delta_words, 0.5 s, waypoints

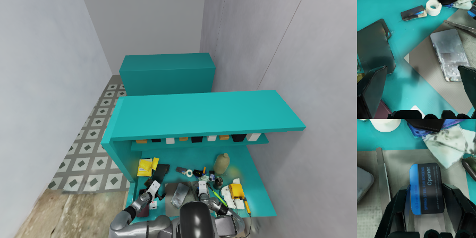R 149 1093 315, -3 78 63, 100 -1 6, 36. L -121 979 284, 49 68 55, 75 -1 -66, 81. Camera 1131, 0 74 67, 100 1 0

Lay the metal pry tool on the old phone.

R left 86 up 49 near 20 ccw 28 close 11 L right 0 open 1
